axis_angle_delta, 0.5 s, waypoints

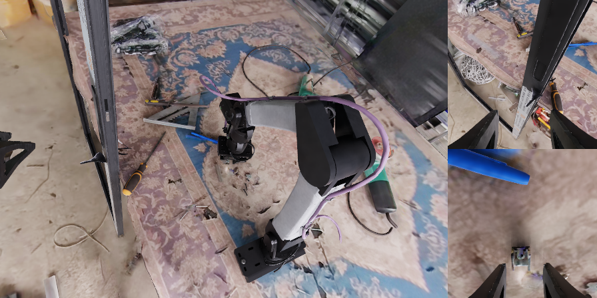R 288 -253 24, -3 1 -100, -39 -92 1, 28. L 308 193 298, 59 -58 -57, -69 -73 2, 39. Camera 22 23 675, 40 -36 -84, -38 -90 20

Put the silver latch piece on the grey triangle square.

right position: 0.6 0.0 -1.3; rotation: -0.24 -0.94 0.22 1.4; gripper: 2.7
left position: 0.3 0.4 -0.2; rotation: 0.75 -0.09 0.66 0.6; gripper: 3.8
